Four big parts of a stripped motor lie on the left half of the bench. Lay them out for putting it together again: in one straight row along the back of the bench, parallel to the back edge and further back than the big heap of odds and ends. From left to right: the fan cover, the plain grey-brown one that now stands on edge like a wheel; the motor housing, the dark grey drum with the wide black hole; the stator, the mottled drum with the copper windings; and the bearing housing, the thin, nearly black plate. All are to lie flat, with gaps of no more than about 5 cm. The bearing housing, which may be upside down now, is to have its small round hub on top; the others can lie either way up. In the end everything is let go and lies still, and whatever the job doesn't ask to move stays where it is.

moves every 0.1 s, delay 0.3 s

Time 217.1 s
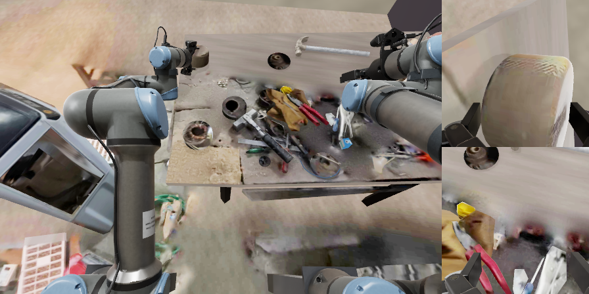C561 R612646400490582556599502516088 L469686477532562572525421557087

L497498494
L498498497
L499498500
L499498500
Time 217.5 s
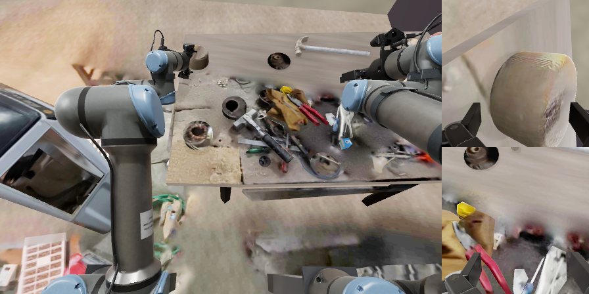C561 R612646400490582556599502516088 L467686472532562572525421556087

hold
hold
hold
hold
L499496497
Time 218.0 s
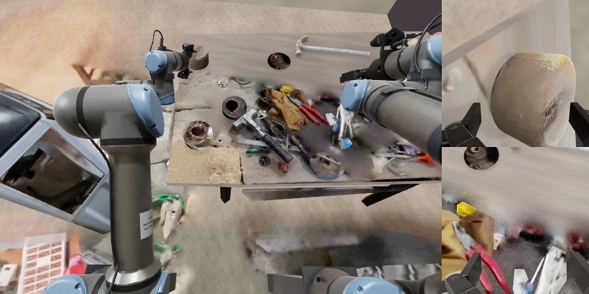C561 R612646400490582556599502516088 L467685472532562572525421556087

L498493495
L497480490
L496470488500501501500
L502464479502507505491
L508468473503512509491
L518479462505521515491
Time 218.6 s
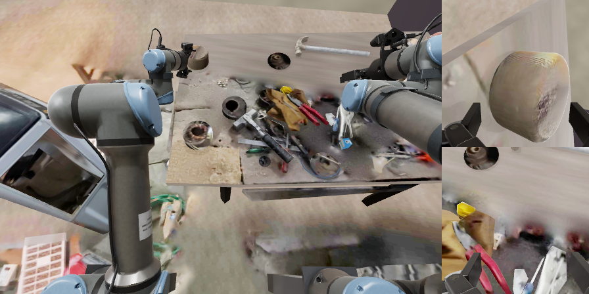C561 R612646400490582556599502516088 L466681469532562572525421556087

L524487456505527518500
L528495450506531521500
L528497450506531521500
L528499450506531522500
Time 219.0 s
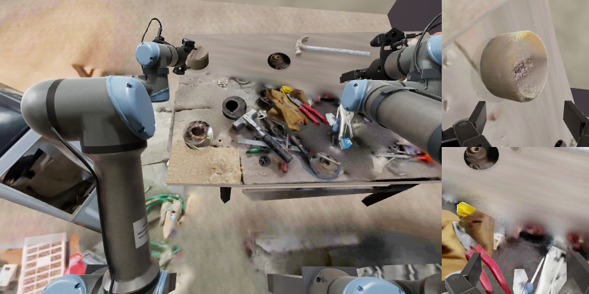C561 R612646400490582556599502516088 L469671458537563568545424546078

L529500450506532522500
L528500449506532522500
L528501449507531521500
L527501450507531521500
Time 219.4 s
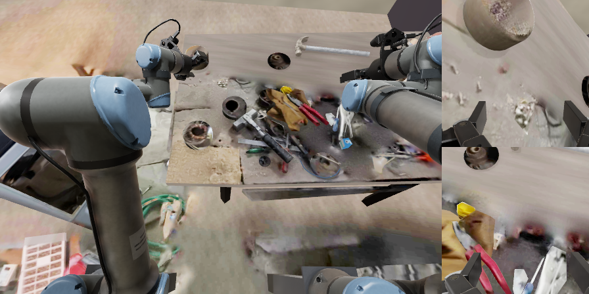C561 R612646400490582556599502516088 L479670440544570557577438516078

L528501450506531521500
L528505450506531522500
L528508449506531522500
L526516452506530521500
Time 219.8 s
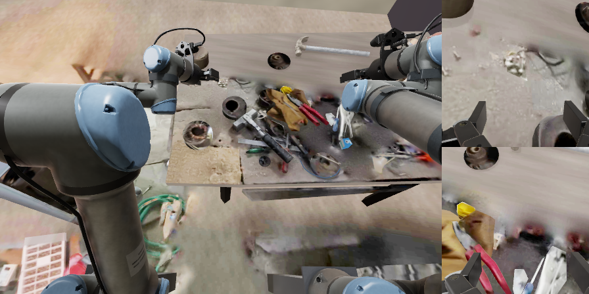C561 R612646400490582556599502516088 L489670421544577545590462477078

L524519454506529519500
L518518466504521514500
L513512476503515510500
L506505490501507505500
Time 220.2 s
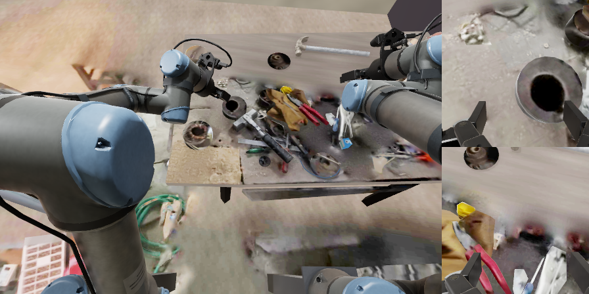C561 R612646400490582556599502516088 L498673403538585536580489441078

L503503495500503502500
hold
hold
hold
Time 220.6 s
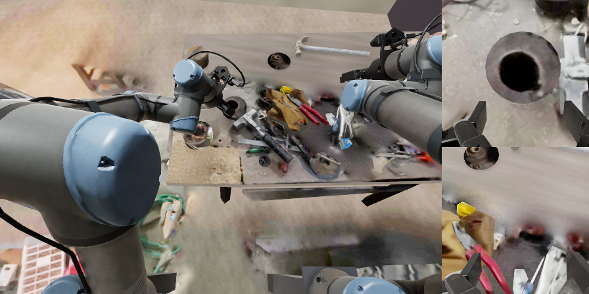C561 R612646400490582556599502516088 L502678395534588532569500428078

L498504502500505500488
L496508504500510500488
L495520505500513500488
L495529504500512500500
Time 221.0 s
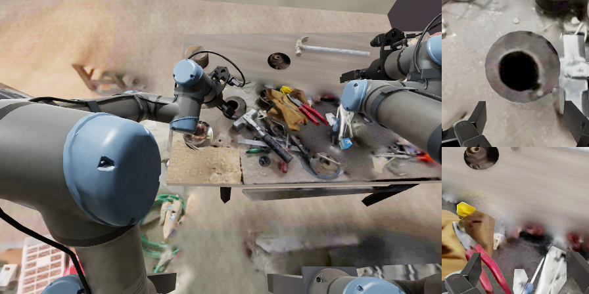C561 R612646400490582556599502516088 L502678395534588532569500427078

L498535503500507500500
L501532503
L507522506
L510512508
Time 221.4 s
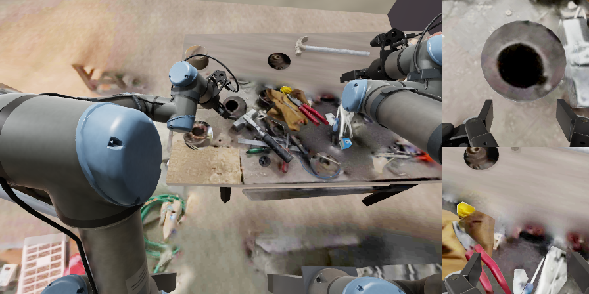C561 R612646400490582556599502516088 L501685396538588527558500418066

L512503514500499500500
L512502515500498500500
L513502518500495500500
L514502518500492500500
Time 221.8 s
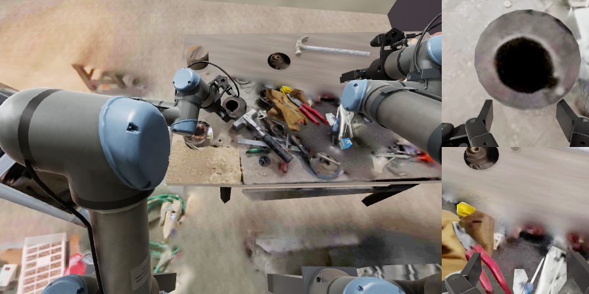C561 R612646400490582556599502516088 L503692399539588527557500418066

L515502519501487499500
L516501518501483499500
L515501518501479500500
L515501519500478500500
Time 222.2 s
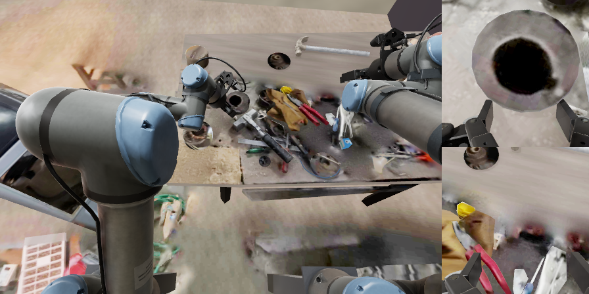C561 R612646400490582556599502516088 L508692405537588530563500422066

L512501520500479500500
L511501521500481499500
L508501522501482500500
L507502522501483500500
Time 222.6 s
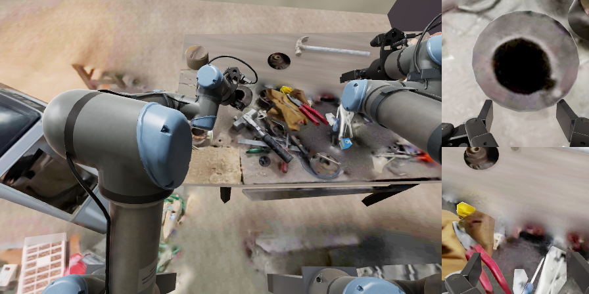C561 R612646400490582556599502516088 L513692412528588539581500441066

L506502522501484500500
L505502523500485500500
L503502523500485500500
L502502523500485500500
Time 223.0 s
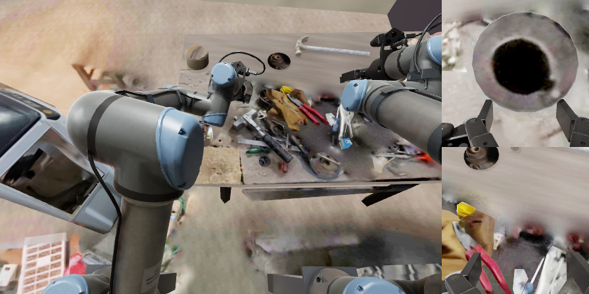C561 R612646400490582556599502516088 L516692420519587545592500461066

L501503523501486500500
L500502523501486500500
L499502523500488500500
L498502523500488500500
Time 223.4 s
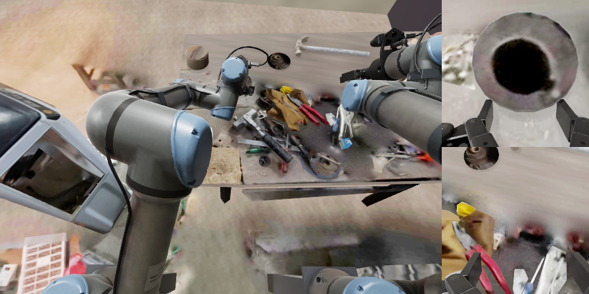C561 R612646400490582556599502516088 L518692428510587549598500479066

L496502523500491500500
L494502523501492500500
L493502522500493500500
L492502523501493500500
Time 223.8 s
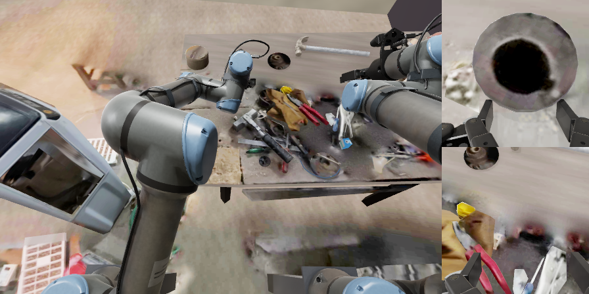C561 R612646400490582556599502516088 L517692437503586550600500494066

L492502522500494500500
L491502522501495500500
L490503522500496500500
L489503521501496500500
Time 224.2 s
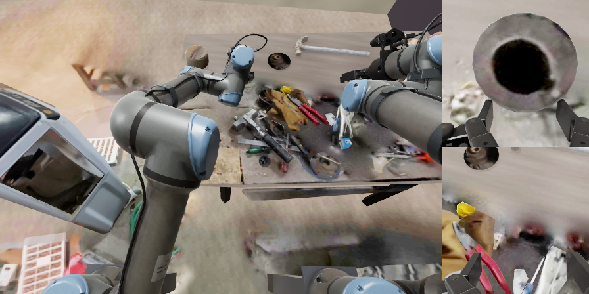C561 R612646400490582556599502516088 L515692445498586551600500503066

L488502521500497500500
L488503520
L488503521500498501500
L488503521
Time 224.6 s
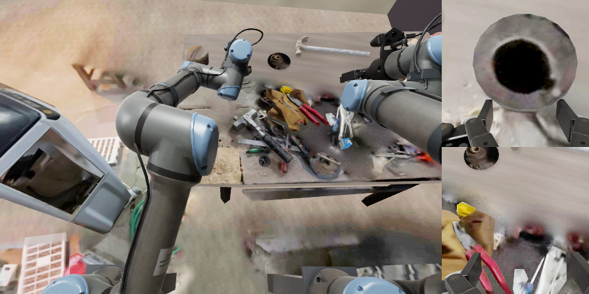C561 R612646400490582556599502516088 L512692453496586552600500508066

L488502520
L488502519
L490503516
L491503514
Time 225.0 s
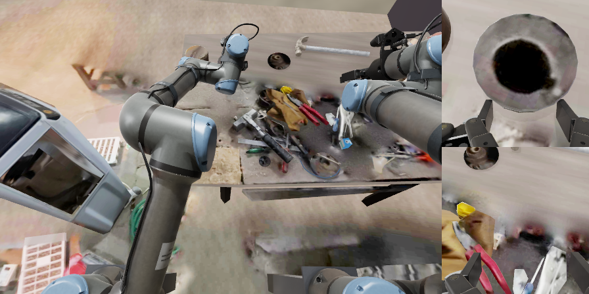C561 R612646400490582556599502516088 L508692461494585552599500510066

L493503510501500500500
L495502507
L497502504
L498503501
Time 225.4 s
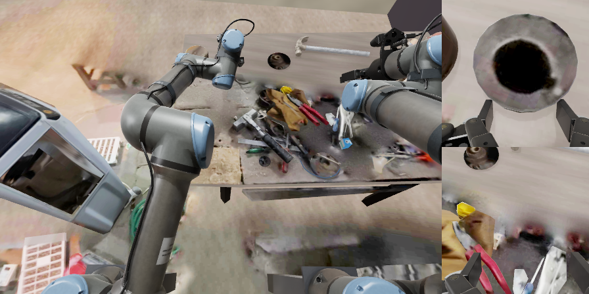C561 R612646400490582556599502516088 L505692467494585552599500510066

L499503500
L499503500
hold
hold
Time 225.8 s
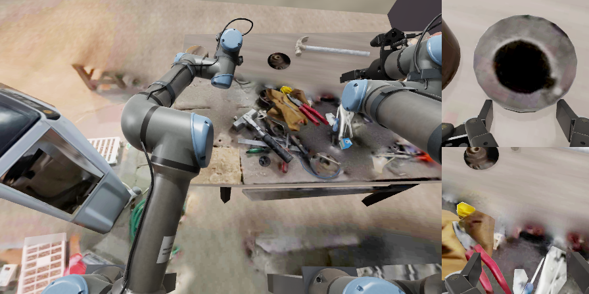C561 R612646400490582556599502516088 L504692468494585553599500510066

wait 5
L501495498
L501491496
L501476491
L501464487
L496456475500503500519
L492458465499505500519
L486464450499508500519
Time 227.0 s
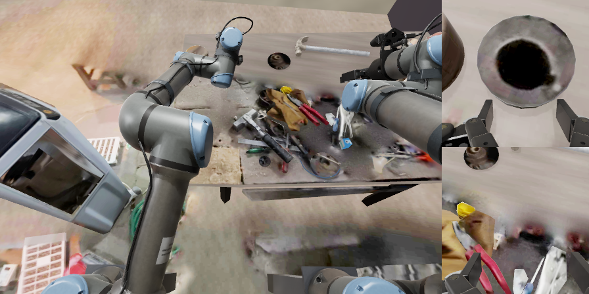C561 R612646400490582556599502516088 L503688466494585553599500510066

L483470442499508500505
L480479434499510500500
L480485433499510500500
L479492432499510500500
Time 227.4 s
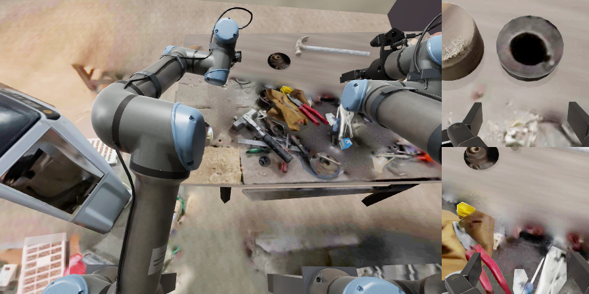C561 R612646400490582556599502516088 L500675452497586552600501504085

L479496431499510500500
L478497431499510500500
L478497430499511500500
L479497431500511500500
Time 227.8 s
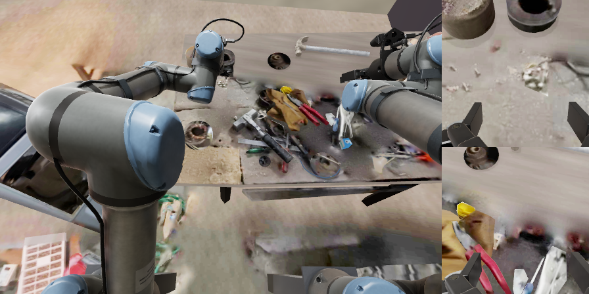C561 R612646400490582556599502516088 L492671428504587550600501491085

L479498431499511500500
L479499431499510500500
L478499431499510500500
L480504434500510500500
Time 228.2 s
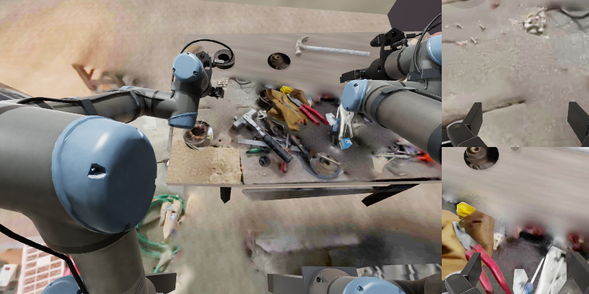C561 R612646400490582556599502516088 L483670403510587548597501478085

L480508435499510500500
L482514440499509500500
L482515443499508500500
L487513459500506500500
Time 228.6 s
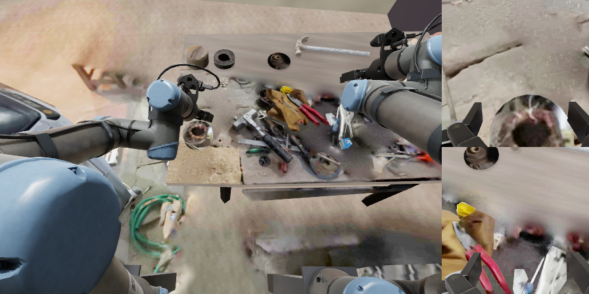C561 R612646400490582556599502516088 L475671378516588545594501465085

L491509471500504500500
L497504487
L499501494
hold
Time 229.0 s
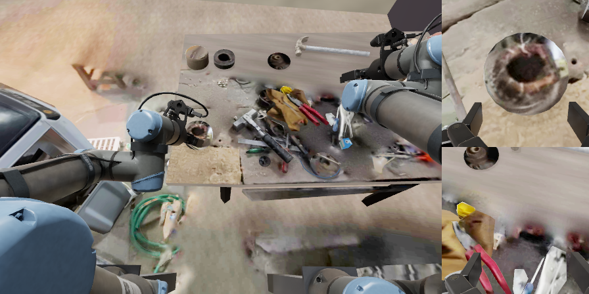C561 R612646400490582556599502516088 L469677359520588542590500457085

hold
L501505499
L501512500500501499500
L501526501
L501535502499502500500
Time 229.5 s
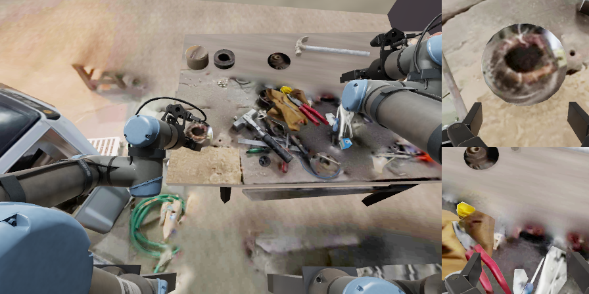C561 R612646400490582556599502516088 L468677357520588542590500456085

L502535504
L504528506
L506514512
L508506515501500500500
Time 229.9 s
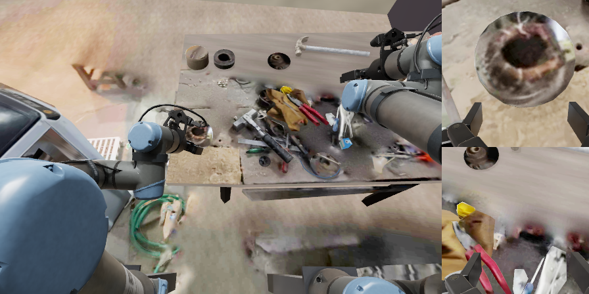C561 R612646400490582556599502516088 L469686358521588542589500455085

L511500520
L512501522502500499500
L514500524
L513500523
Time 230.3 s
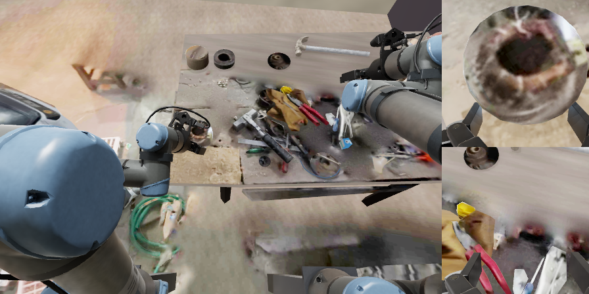C561 R612646400490582556599502516088 L471691362521588542589500454086

L514500523501501499500
L513501523
L514501523502500499500
L514500523
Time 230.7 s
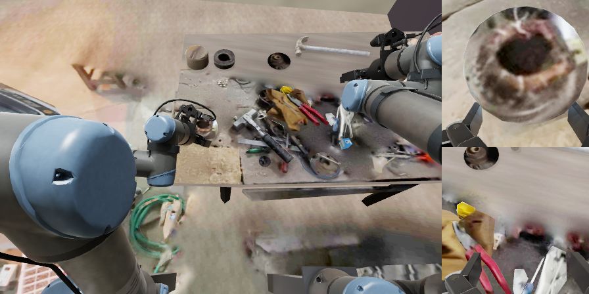C561 R612646400490582556599502516088 L476691370522587543589500454086

L514500523502500499500
L514500523
L514501523502501499500
L514501523
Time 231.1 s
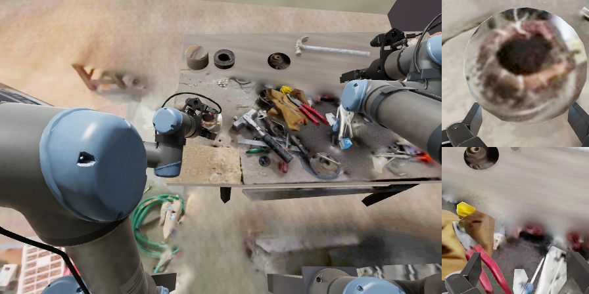C561 R612646400490582556599502516088 L481692378523586545589500454086

L514501523502501499500
L515500523
L515501522501501499500
L515500522501501499500
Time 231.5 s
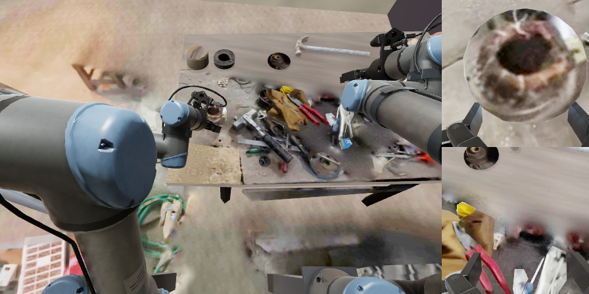C561 R612646400490582556599502516088 L486692387525585546588500453086

L515501522
L515500522501501499500
L516501522502501499500
L516501522
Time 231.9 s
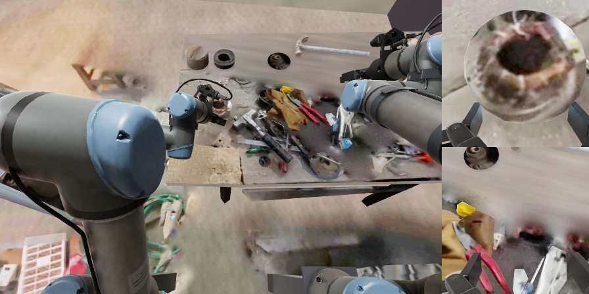C561 R612646400490582556599502516088 L491692395526584548588500452086

L517501522502501499500
L516500521
L516501521501501499500
L517501521
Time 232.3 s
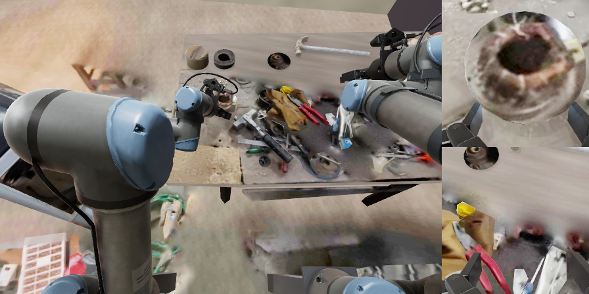C561 R612646400490582556599502516088 L497692403528583549587500451086

L516501520501501499500
L516501519
L515501518502500499500
L515501517
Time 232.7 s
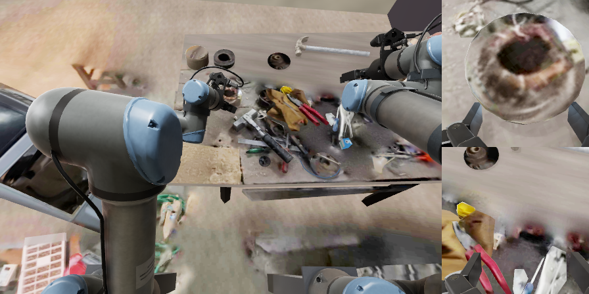C561 R612646400490582556599502516088 L502691411529582550587500450086

L511501512501499499500
L508501509
L504501504
L502501502
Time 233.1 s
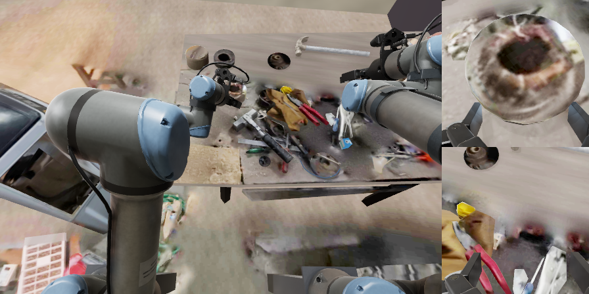C561 R612646400490582556599502516088 L508691417530580551587500450086

hold
hold
L502501502
L504501504501499500500
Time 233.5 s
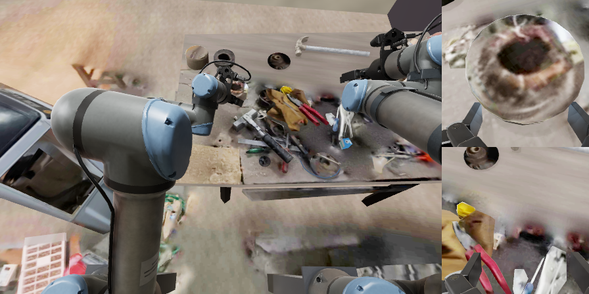C561 R612646400490582556599502516088 L509691419530580552587500450086

L507501509
L509501513501498500500
L511500517501498499500
L512500517
L513500519501498499500
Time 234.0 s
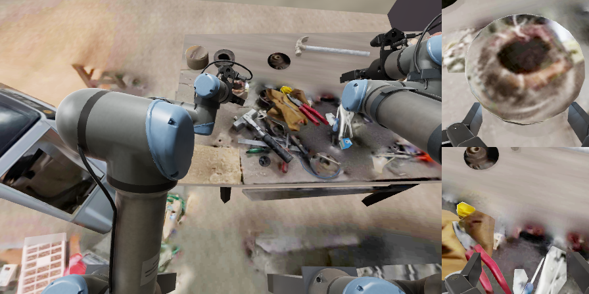C561 R612646400490582556599502516088 L511692421529580553587500451086

L513500521501497500500
L513500522502497499500
L512500522502497499500
L511500522
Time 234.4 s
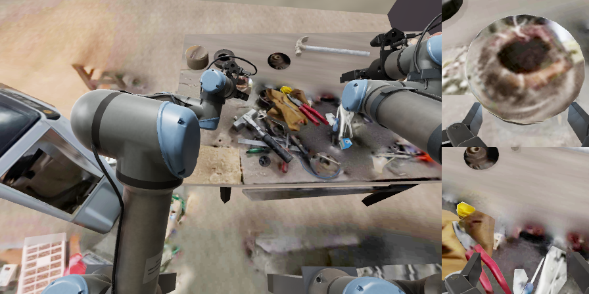C561 R612646400490582556599502516088 L515692427529579554589500453086

L511500523501498500500
L510501523501498500500
L510500523502497499500
L509500524
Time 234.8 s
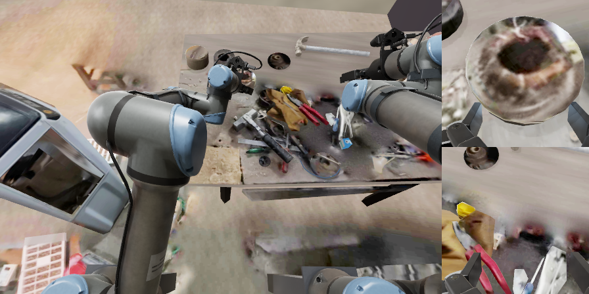C561 R612646400490582556599502516088 L520692435528578557590500456086

L509500524502498499500
L508501524
L508500524502499500500
L507500524501499500500
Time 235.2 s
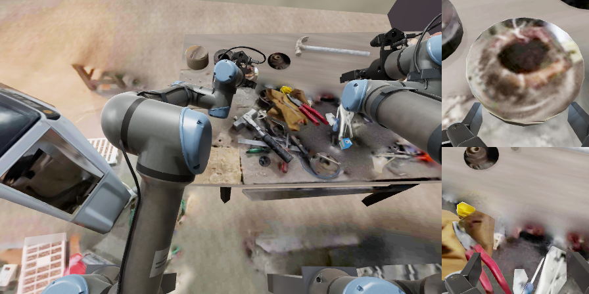C561 R612646400490582556599502516088 L523692444527576559591500459086

L507500525502499499500
L507500524
L507500525
L506500524501499500500
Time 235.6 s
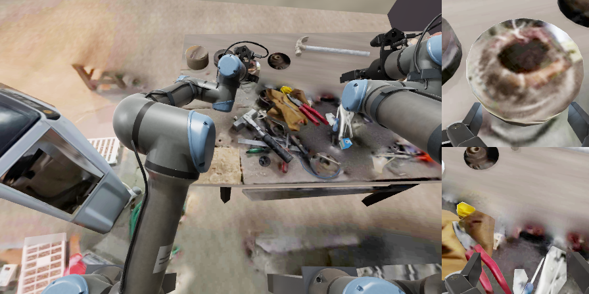C561 R612646400490582556599502516088 L526692453526575561592500460086

L505501524502499500500
L504500521
L504500518
L503500515501500499500
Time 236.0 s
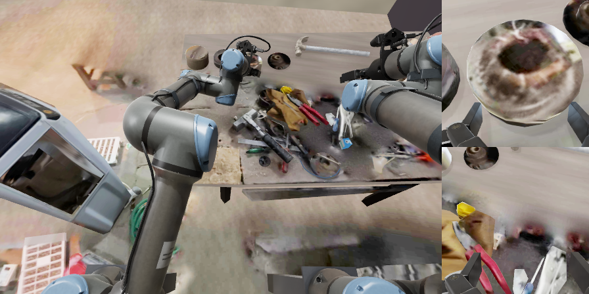C561 R612646400490582556599502516088 L529692461527574562592500461086

L503501514
L502501511
L501501509
L500501504
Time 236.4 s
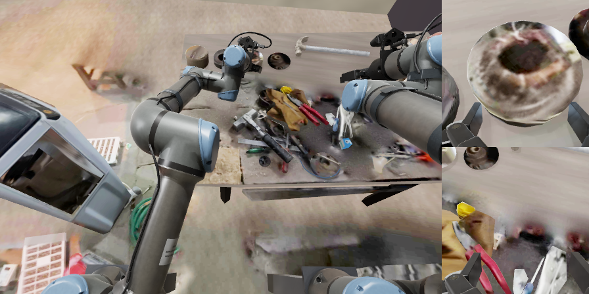C561 R612646400490582556599502516088 L531692468527573563592500461086

L499500502
hold
hold
hold
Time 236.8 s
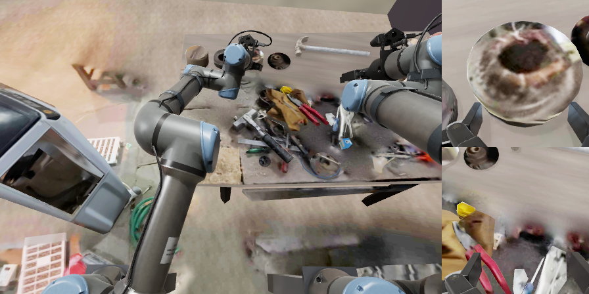C561 R612646400490582556599502516088 L532692470527572564592500461086

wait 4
L498496499
L498492496
L496480492
L496470489
L491462480499502499500
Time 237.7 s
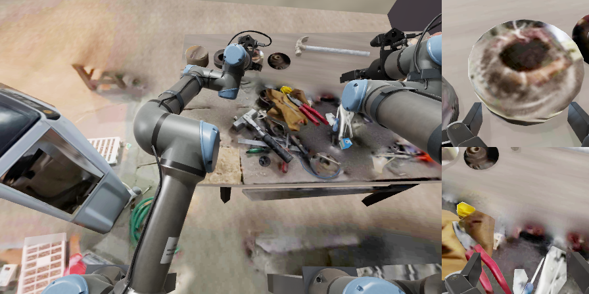C561 R612646400490582556599502516088 L531691470527572563592500461085

L487461472497503498500
L480466458494505497500
L476471450492506497500
L472477442490507496500
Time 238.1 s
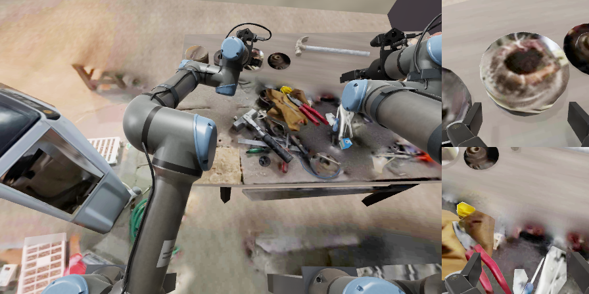C561 R612646400490582556599502516088 L529681465528573563592499460085

L472475442490507496500
L471476441490508496500
L471476442491508496500
L472478445491507496500
